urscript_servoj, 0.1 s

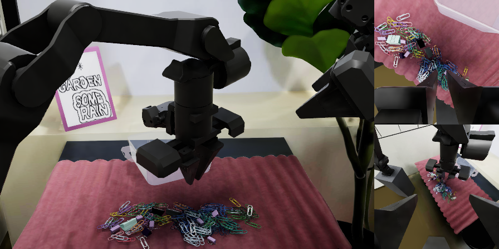R joints -8 45 67 -64 -7 -6, 136 -138 272, 42 61 -67, 82 -57 0, 86. L joints -2 120 105 -71 -3 -87, 268 -13 80, 7 -1 -100, 58 -81 5, 14. Camera -287 76 462, 88 -12 -45, -14 -99 0
servoj([-0.1373, 0.7940, 1.1667, -1.1115, -0.1297, -0.1114]) # right
rq_move(1) # right
servoj([-0.0358, 2.0972, 1.8317, -1.2457, -0.0480, -1.5105]) # left
rq_move(214) # left

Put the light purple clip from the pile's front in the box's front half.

rq_move(0) # right
servoj([-0.1469, 2.0874, 1.7036, -1.1906, -0.0025, -1.7182]) # left
